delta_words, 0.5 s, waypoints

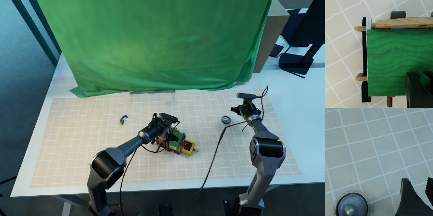R 435 934 606, 28 80 53, 95 -16 -27, 23. L 2 917 439, 12 96 24, 90 -1 -43, 14. Camera 1027, -2 83 56, 100 2 0

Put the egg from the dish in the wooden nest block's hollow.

R left 85 down 29 near 21 tipnear 19 cw 17 tipleft 21 open 1 L right 0 tipaway 0 close 14
